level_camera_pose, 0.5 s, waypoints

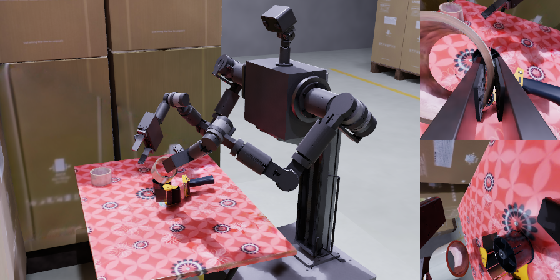R -285 717 1793, -35 56 -75, 13 82 55, 86. L -127 685 1619, -43 55 71, 79 -15 60, 8. Base. Camera 847, 0 34 94, 100 0 0
R429679698465556425513582555086 L468671655457555571579485560008 B500500500

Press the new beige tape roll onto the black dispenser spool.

R440671695475532409532592524086 L458668668443525578574474562000
